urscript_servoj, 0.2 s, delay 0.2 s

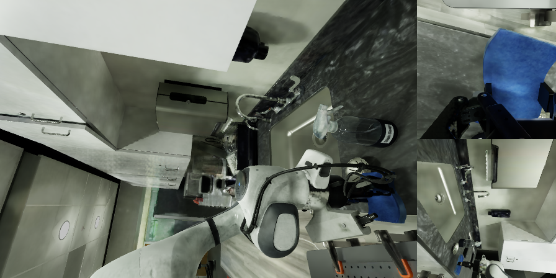R joints -7 -9 -33 -165 -12 157 -30, 282 -205 73, 0 3 -100, 0 100 3, 55. Camera 130 -600 555, 54 83 -14, 2 -18 -98
servoj([-0.1252, -0.1652, -0.5740, -2.8829, -0.2029, 2.7482, -0.5220])
rq_move(94)

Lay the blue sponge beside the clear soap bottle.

servoj([-0.0743, 0.0644, -0.5957, -2.7538, 0.0766, 2.8330, -0.7746])
rq_move(213)
